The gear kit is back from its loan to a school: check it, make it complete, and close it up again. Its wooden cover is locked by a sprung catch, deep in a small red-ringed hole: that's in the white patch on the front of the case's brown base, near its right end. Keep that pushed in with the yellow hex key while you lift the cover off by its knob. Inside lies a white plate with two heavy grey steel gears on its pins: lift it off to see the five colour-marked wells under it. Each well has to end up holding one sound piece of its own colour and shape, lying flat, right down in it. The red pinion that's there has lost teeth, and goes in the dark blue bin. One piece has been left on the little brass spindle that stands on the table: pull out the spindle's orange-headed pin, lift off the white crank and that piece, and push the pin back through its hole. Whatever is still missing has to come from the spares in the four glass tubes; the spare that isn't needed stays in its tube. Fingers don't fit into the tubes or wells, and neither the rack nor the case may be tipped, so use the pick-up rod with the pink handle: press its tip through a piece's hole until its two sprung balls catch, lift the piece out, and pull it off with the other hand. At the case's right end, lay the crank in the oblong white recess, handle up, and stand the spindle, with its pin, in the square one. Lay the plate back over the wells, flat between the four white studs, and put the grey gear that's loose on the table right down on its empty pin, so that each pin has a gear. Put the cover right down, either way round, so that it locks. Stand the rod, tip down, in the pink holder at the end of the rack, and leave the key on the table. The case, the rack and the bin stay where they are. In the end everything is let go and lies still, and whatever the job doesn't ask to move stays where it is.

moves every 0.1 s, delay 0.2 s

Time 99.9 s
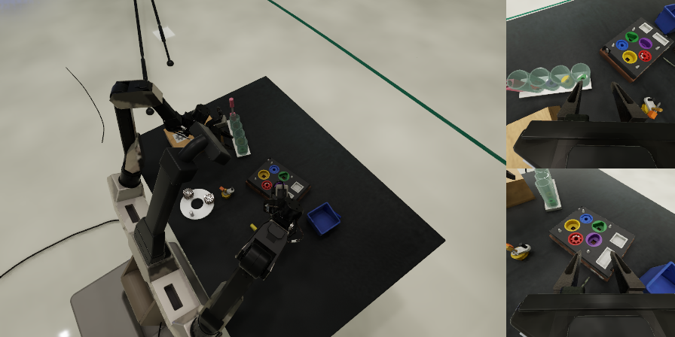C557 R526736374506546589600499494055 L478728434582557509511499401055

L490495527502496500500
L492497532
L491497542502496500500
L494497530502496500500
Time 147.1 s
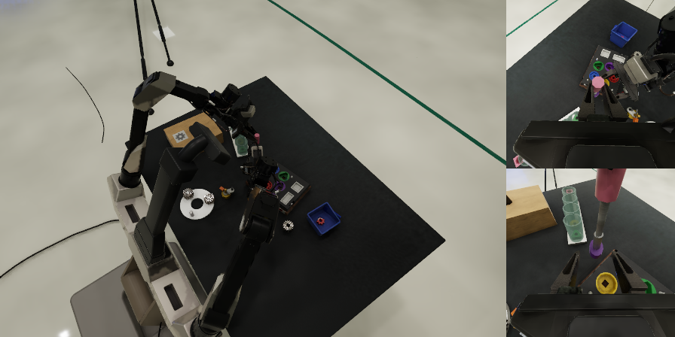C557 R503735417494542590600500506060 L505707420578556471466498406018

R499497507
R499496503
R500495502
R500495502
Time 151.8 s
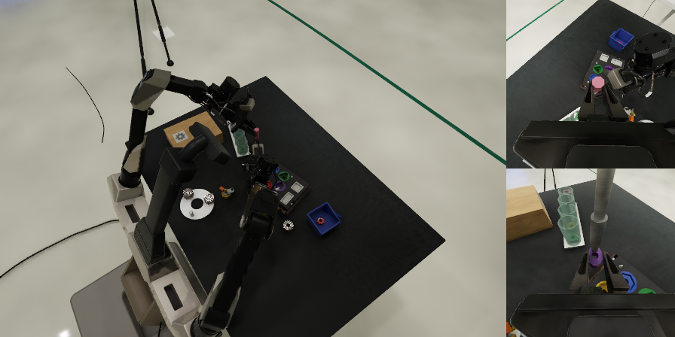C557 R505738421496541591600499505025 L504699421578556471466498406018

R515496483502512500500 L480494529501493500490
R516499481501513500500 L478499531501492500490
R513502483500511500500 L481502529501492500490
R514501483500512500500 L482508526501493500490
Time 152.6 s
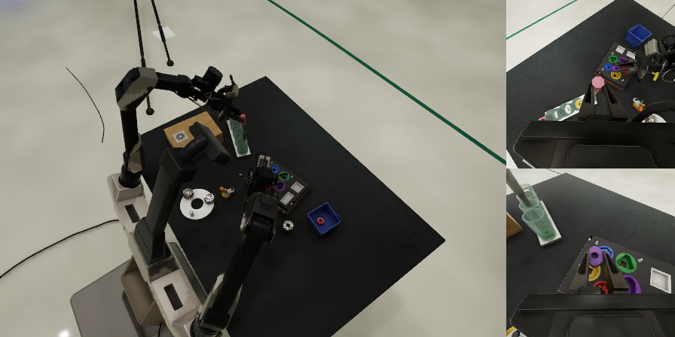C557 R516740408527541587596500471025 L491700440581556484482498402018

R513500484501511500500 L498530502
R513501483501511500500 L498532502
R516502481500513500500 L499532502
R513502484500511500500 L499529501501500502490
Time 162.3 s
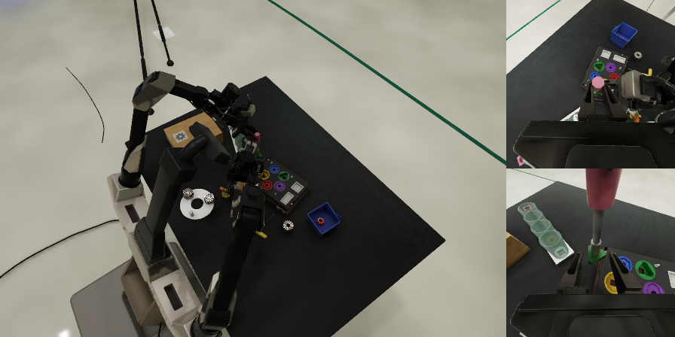C557 R506735421540541582590500456049 L505706420578556471466499406018

R500501501500500500475
R499501500500500500487
R500501500499500500493
R500501500499500500493
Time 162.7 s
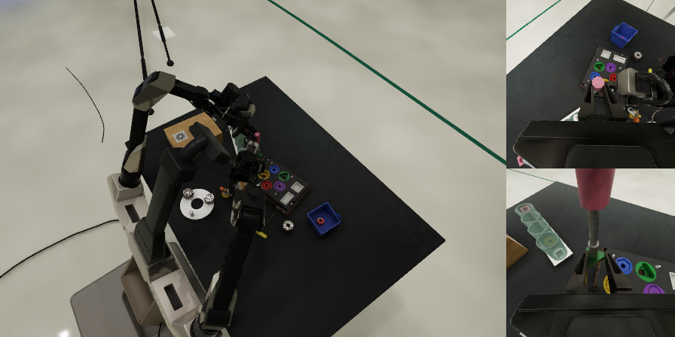C557 R507735421540541582590501456031 L505706420578556471466499406018

R500501500500500500493
hold
hold
hold
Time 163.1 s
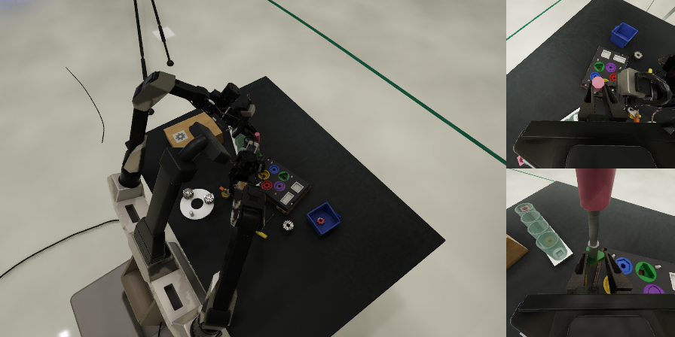C557 R507735421540541582590501456031 L505706420578556471466499406018

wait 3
R499502499 L499497500499499500490
R500504499 L498494500
R499505499 L498490500
R500505499 L499487500
R502506498 L499486500
R502509497 L500485499
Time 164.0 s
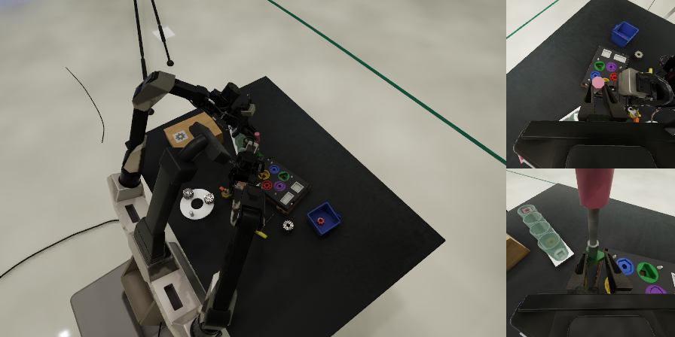C557 R506735422539539583590502456031 L505706421577557472466499406018

R501507498 L500487499
R500503500 L500489500
L500492500
L500494500
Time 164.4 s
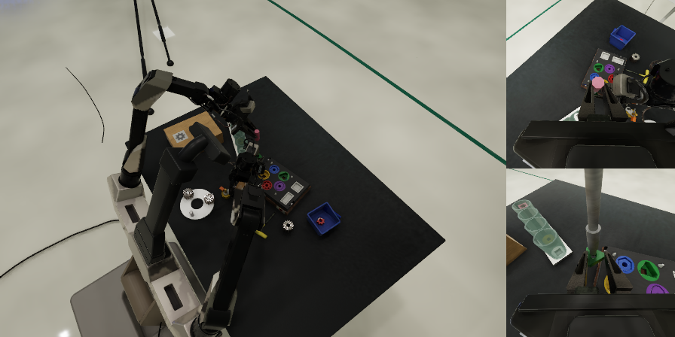C557 R507738421540541582590501456031 L505702420577556471466499406018

L500496500
L500496500
L500497501
L500497501
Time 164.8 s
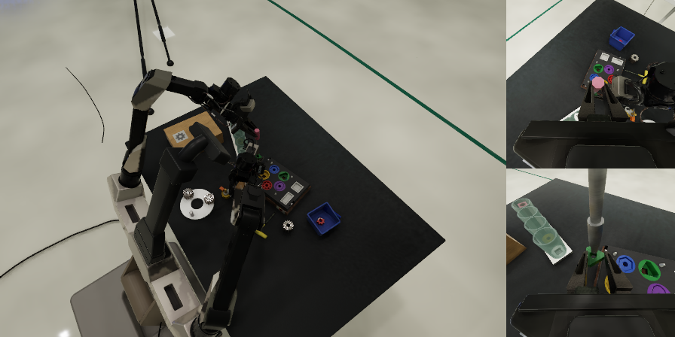C557 R507738421540541582590501456031 L505700420577556471466499406018

L500498501
hold
hold
hold
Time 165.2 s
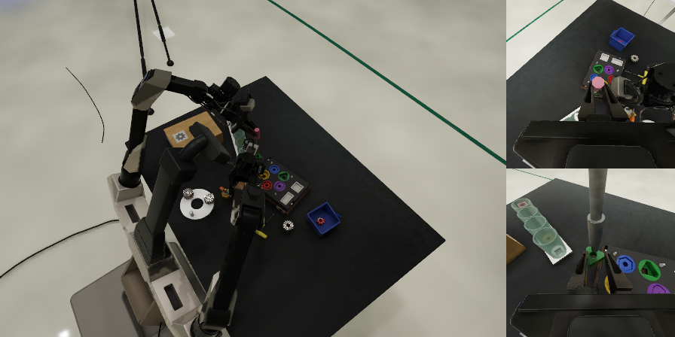C557 R507738421540541582590501456031 L505700420578556471466499406018

hold
R507501495500506500490 L494499514500498501490
R513502491500511500490 L488498528500495501490
R514502490500511500490 L485496537500493501490
R514503490500511500490 L484495537501494500490
R515504490500512500490 L485495538501494501490
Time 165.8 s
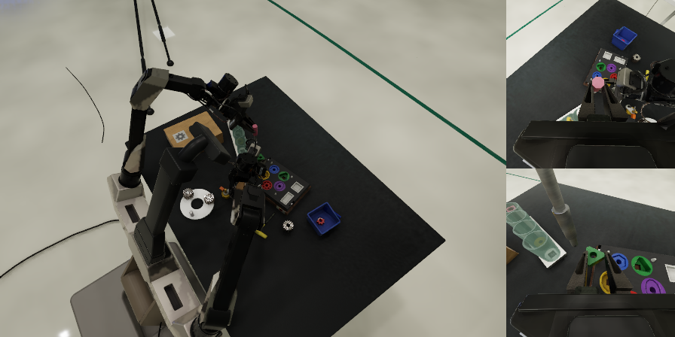C557 R510738419548541577585501447031 L502699426578556473469498405018

R515505490500512500504 L485495537502494501490
R515504491500512500500 L486496538502494500490
R516503491500512500490 L486496538501494500490
R516502492501511500490 L486498538501493501490
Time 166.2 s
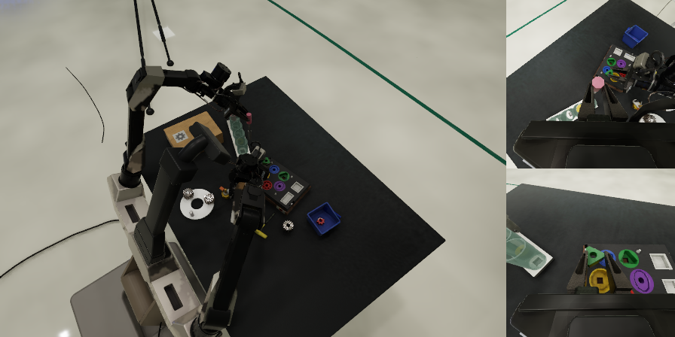C557 R516739414561542568574501433031 L497697440579557479476497403018

R516502491501512499504 L486498538501493501490
R516503490500512499500 L485498538501494501490
R515504491500511500490 L485498538501494501490
R516503491500512500490 L486501539501493502490
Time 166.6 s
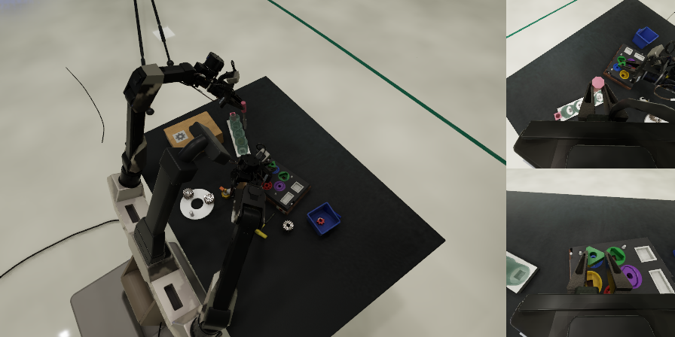C557 R523740410572541556562501421031 L491694453581557485484497401018

R516503491500512500504 L486503539501493502490
R514505491500511500500 L486503538501493501490
R515505490499511500490 L485508538500493501490
R515504490499512500490 L485512538500493502490
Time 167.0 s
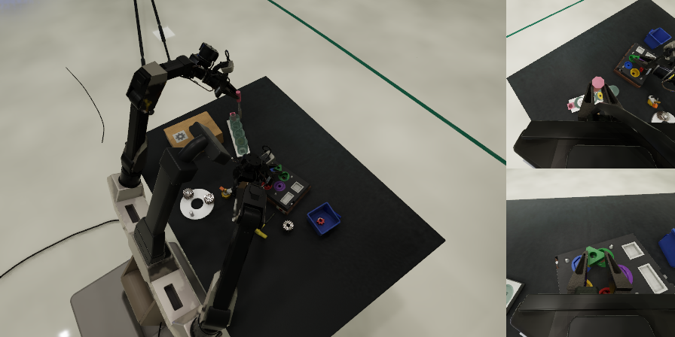C557 R529741406580541544547502412031 L486693467581557492492498400018

R515503491500512500504 L485515538500493502490
R509507496500506500500 L486517535500494501490
R503510499500501500490 L488518530500494501490
R500510500 L490518524499495501490
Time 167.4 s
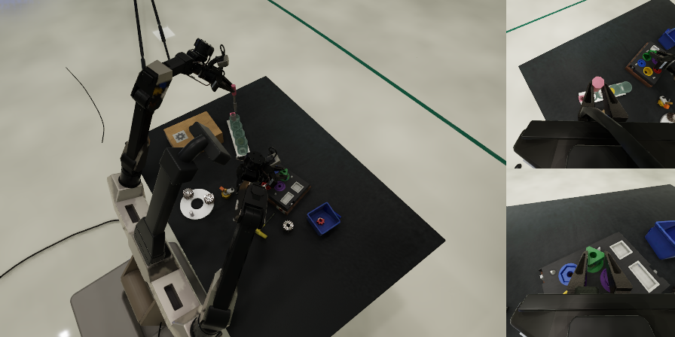C557 R535742402586541530533501405031 L480696480581558499500498400018

R499508501500500500504 L491515519499496501490
R499507501 L493513516500497501490
R500505501500499500490 L496513509
R501502500 L498513503
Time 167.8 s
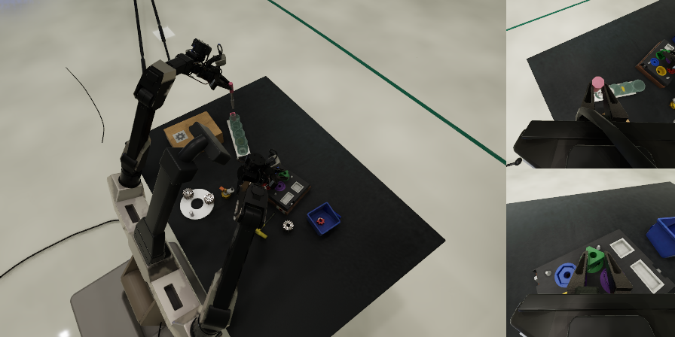C557 R535745402586542529532501405031 L477701488581559504506498400018

R501500500500500500504 L499512501
L500511500
R500501500500500500490 L500510500
L500511499
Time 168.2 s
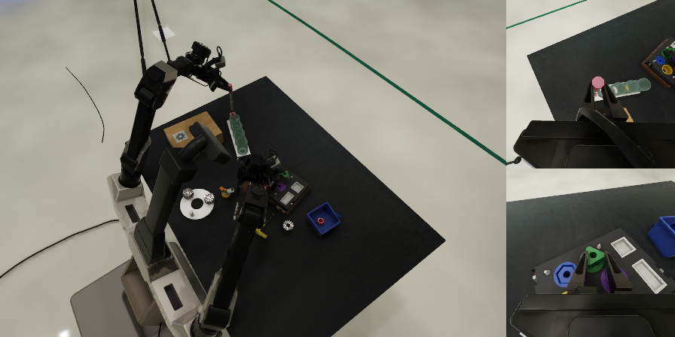C557 R535746402586542530532501405031 L476705490581559505507498400018

R500500500500500500504 L501509499
L501506499
R500500500500500500490 L501503500
L500502500
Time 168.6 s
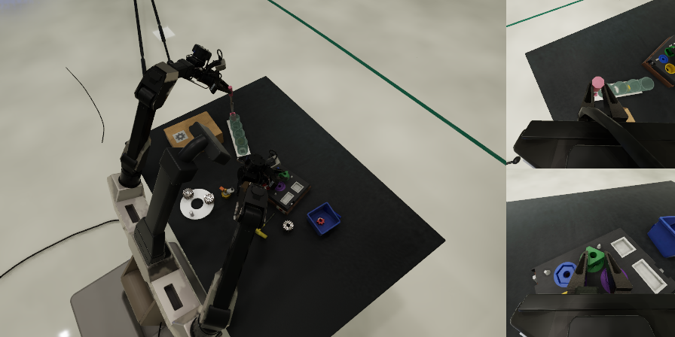C557 R535746402586542530532501405031 L476708490580559505508498400018

R500500500500500500504 L500502500
L500502500
R500500500500500500490 L500502500
hold
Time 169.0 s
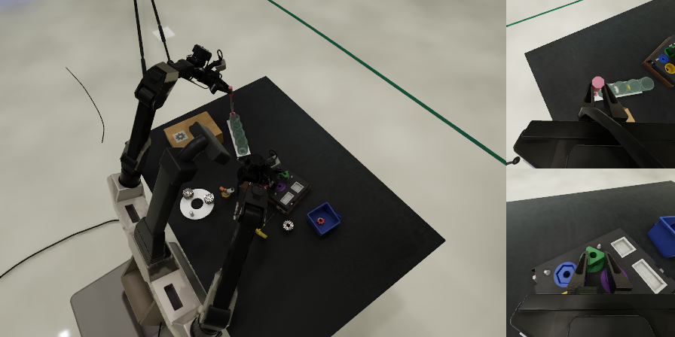C557 R535746402586542530532501405031 L476708490580559505508498400018

R500500500500500500504
R500503500 L500514501
R499505501501501500490 L500524502
R499505501 L499523500
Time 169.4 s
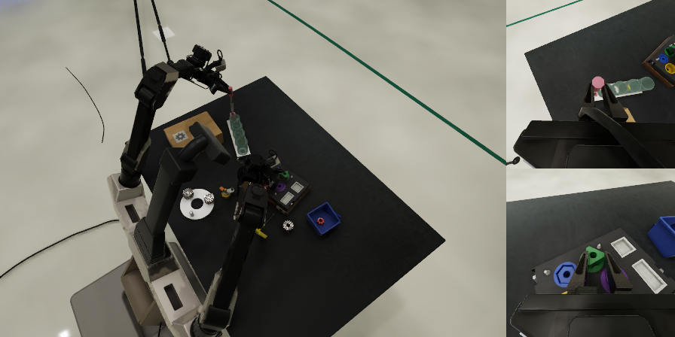C557 R535746402586542530532501405031 L476709490581559505507499400018

R499506501500500500504 L499520500
R499504500 L500517500
R500504500500500500490 L499516500
R499504500 L499514501
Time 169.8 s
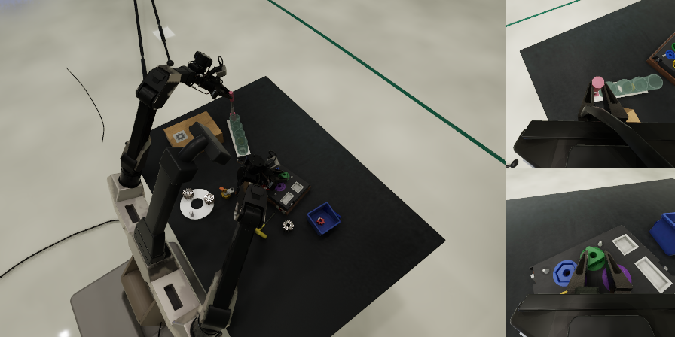C557 R534748402586541529532501405031 L476716490581559505507499400018

R499504500500500500504 L499513501
R500503500 L498516502
R500503500500500500490 L497518502498499502490
R500503501 L497515502
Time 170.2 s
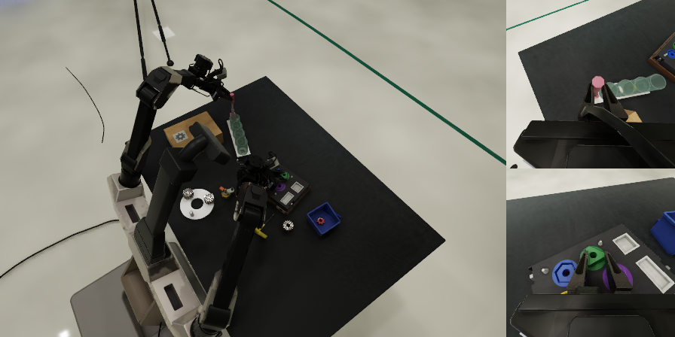C557 R534748402586541529531502405031 L477718490582558505506499400018

R501503501500500500504 L497512501
R501502501 L498508501
R500501500500500500490 L498505501500499501528
L498503501500499501528
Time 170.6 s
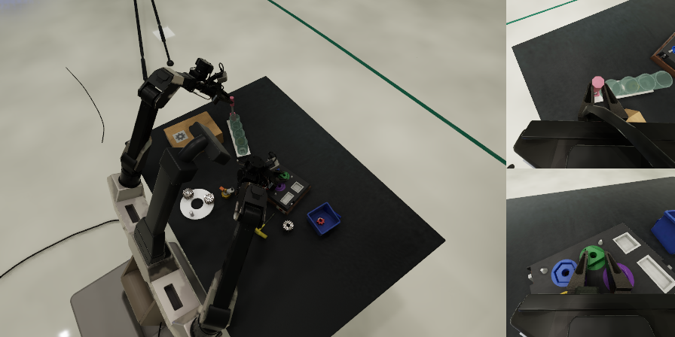C557 R535749402586541529531502405031 L477723490581558504506498400018

R500501500500499500504 L499502501500499501521
hold
R500501500500500500490
hold
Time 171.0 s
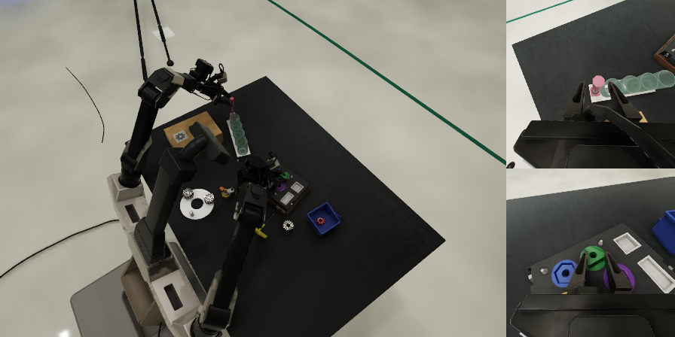C557 R535749403586541530532502405031 L476724490581559505507498400044

R500501500500500500504
hold
R500501500500500500490
hold
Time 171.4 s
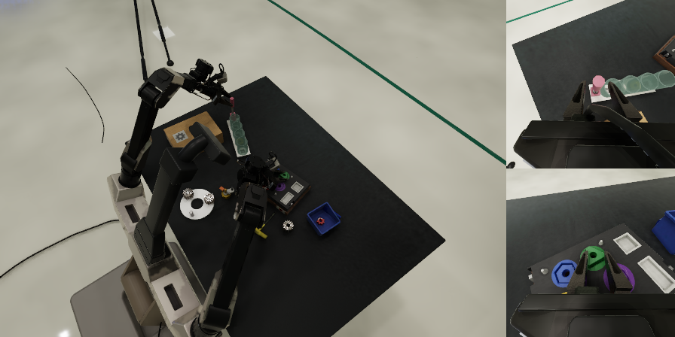C557 R535749403586541530532502405031 L476724490581559505508498400044

R500501500499500500504
hold
R500501500500500500490
hold
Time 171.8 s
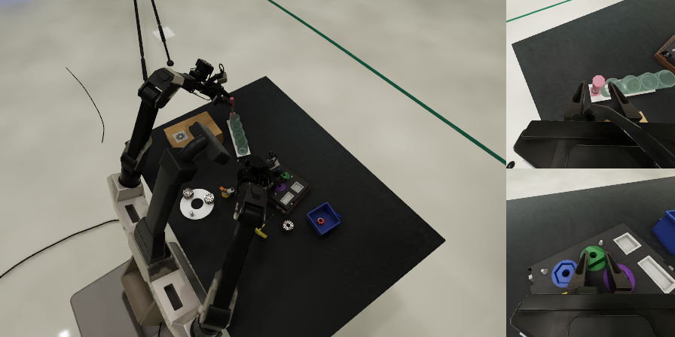C557 R535749403586541530532502405031 L476724490580559505508498400044

R500501500500500500504
R500501499 L485496499
R499503499499500500490 L471492497
R499504499 L461489499
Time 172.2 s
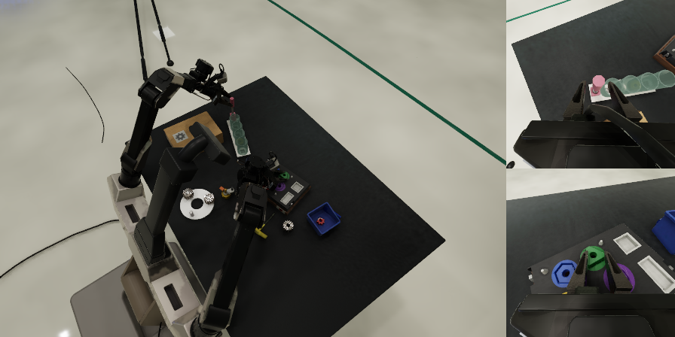C557 R535749403586541530532502405031 L476724490581559504507498400044

R499504499499500500504 L473488500502500500500
R499504499499500500514 L485495486502503500490
R499504499499500501509 L491502471501506500490
R499504498 L492503463501507500494
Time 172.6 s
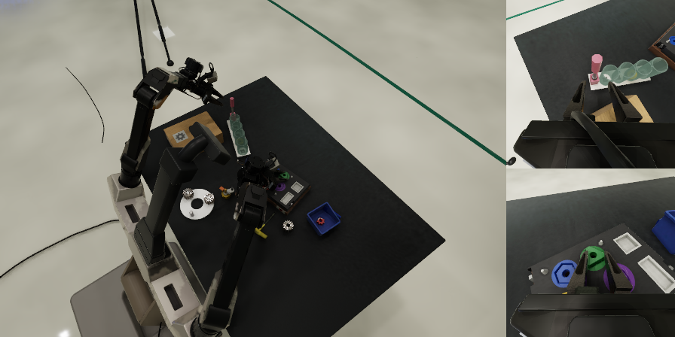C557 R535749403586541530531503405033 L465722488580560503506498400042

R499504498 L497499474501505499500
R499504498 L497499473501506499500
R499504498 L494502468502507499500
R499504498 L492504461501507500500
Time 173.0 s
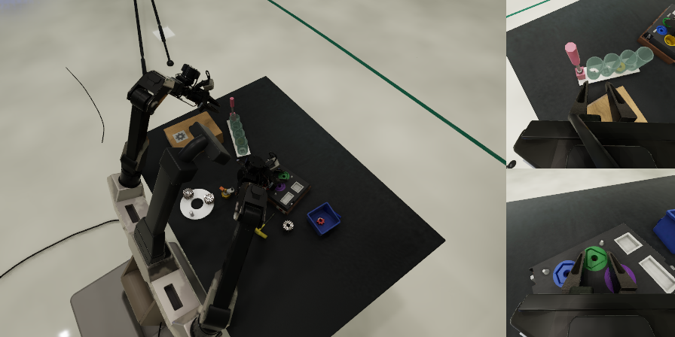C557 R535749403586541530531504405040 L462724478580560498499498400034

R499503498 L495501473501505500500
R499495499 L496500474501506500500
R499487499 L494503469501507500500
R499480501500499499500 L492505462500507500500
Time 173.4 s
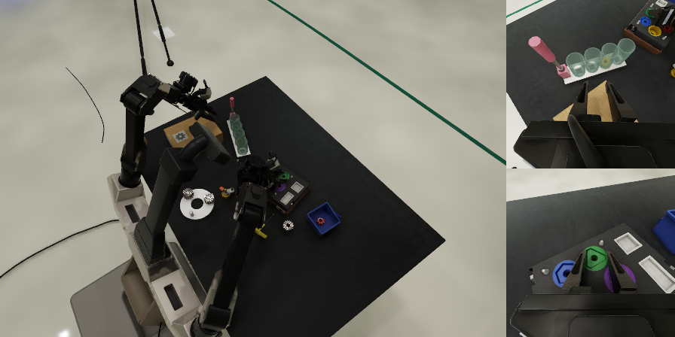C557 R535749403586541530532503405040 L460726466579561492491499400034

R500479503 L494502474501504500500
R492481494503500503500 L495501475501505500500
R482482485503500507500 L494502469502507499500
R477481481502499508500 L492504462501508500500
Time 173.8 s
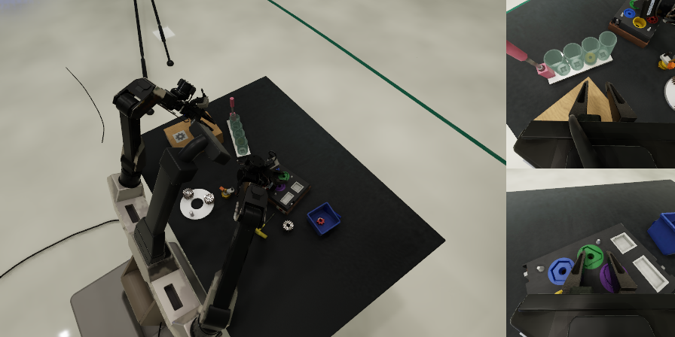C557 R534749401586544527532497405040 L457728454578562486483498401034

R487480489503499505500 L495501474501505499500
R488480489502500505500 L497501474500505499500
R484482485502500507500 L497504469501506500500
R479481483502499508500 L496505461500507500500
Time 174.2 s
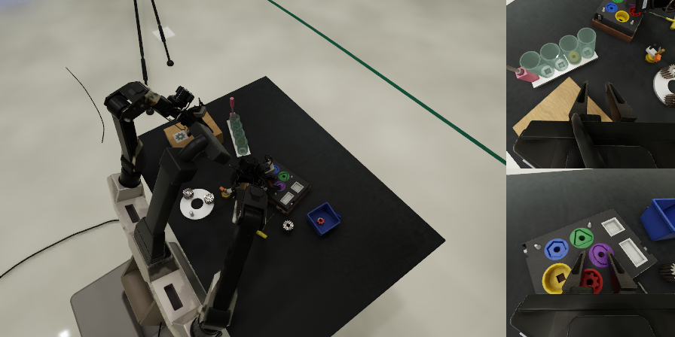C557 R526748393581553526532497405040 L455730443576562480475499403034

R487481491504500505500 L497501473500506499500
R487482489502499505500 L501502473500506499500
R482484486502500508500 L504505469500506500500
R478484483501499509500 L505506460499509499500
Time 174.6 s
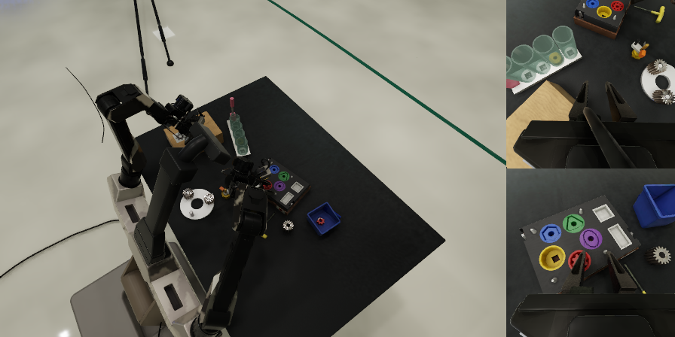C557 R519746385576560524533497405040 L453733432573563475468499405034

R487483493503499506500 L503503473500507499500
R488483493504500507500 L506504473499506500500
R482485489504501509500 L511507470500506500500
R478484486502499509500 L513509462499509500500
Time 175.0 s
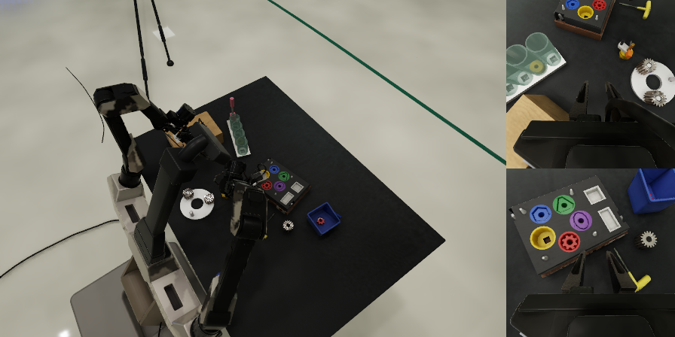C557 R512745377570568522533496406040 L455735420571564469461500408034

R486486493503499506500 L508508473498507501500
R485488492503500507500 L509507474499506500500
R480491486503501509500 L514507471500506500500
R477491484501499510500 L514508465499508500500
